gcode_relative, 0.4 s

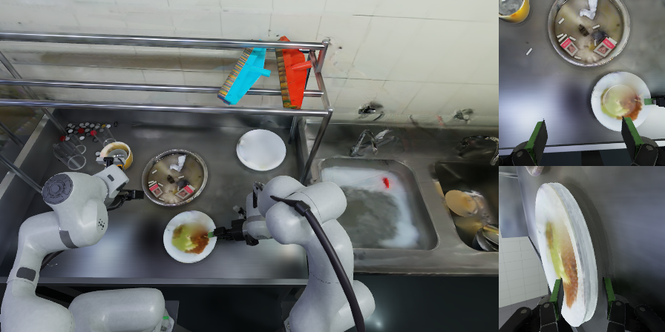R 343 85 7, 4 88 -48, 9 -48 -87, 50. L 345 352 372, 44 -4 -90, 0 -100 4, 87. Camera -106 -43 1212, 57 -2 -82, 0 -100 3

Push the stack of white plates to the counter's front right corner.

T1 G91 G1 X0.4 Y8.5 Z-0.1
T2 G91 G1 X0.0 Y0.0 Z0.0 A0.0 B0.0 C0.0 S87.6
